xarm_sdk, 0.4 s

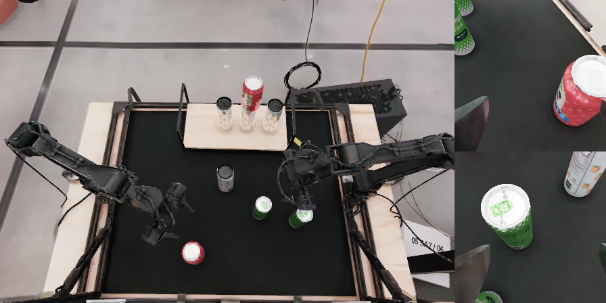R -33 -162 176, -11 61 -79, 99 16 -1, 79. L -147 141 168, -32 -70 -64, -91 42 0, 79. Camera -291 3 1048, 40 1 -92, 1 -100 0
right.set_servo_cartesian([-32.7, -162.4, 176.4, -179.2, -37.9, 98.6])
right.set_gripper_position(837)
left.set_servo_cartesian([-146.9, 141.2, 167.9, -179.7, -50.0, -114.9])
left.set_gripper_position(844)

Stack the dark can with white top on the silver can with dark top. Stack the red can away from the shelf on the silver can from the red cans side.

right.set_servo_cartesian([-66.4, -155.9, 164.4, -179.8, -38.7, 101.5])
right.set_gripper_position(846)
left.set_servo_cartesian([-196.4, 158.4, 150.8, -179.9, -48.7, -123.2])
left.set_gripper_position(850)
